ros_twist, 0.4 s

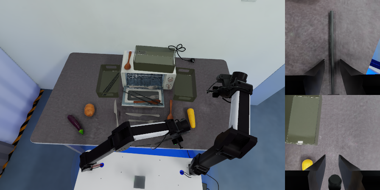R 390 -421 208, 49 0 -87, -2 -100 0, 24. L 183 -208 13, 11 -31 -95, -93 -36 1, 29. Camera -90 8 939, 52 0 -85, 4 -100 2

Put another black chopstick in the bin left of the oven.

right_twist: {linear: {x: 0.000, y: 0.000, z: 0.000}, angular: {x: 0.00, y: 0.00, z: 0.00}}
right_gripper: {position: 0.024}
left_twist: {linear: {x: 0.006, y: 0.001, z: 0.000}, angular: {x: 0.00, y: -0.03, z: 0.02}}
left_gripper: {position: 0.000}
